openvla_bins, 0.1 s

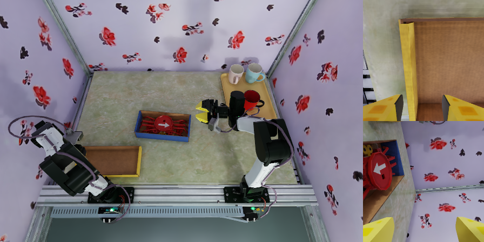R 78 -43 930, -100 -2 9, -6 -61 -79, 57. L -475 165 912, 0 49 87, 100 0 0, 37. Camera 949, 1 -51 -86

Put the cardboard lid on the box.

129 128 127 136 122 126 160 128 128 128 128 128 128 100
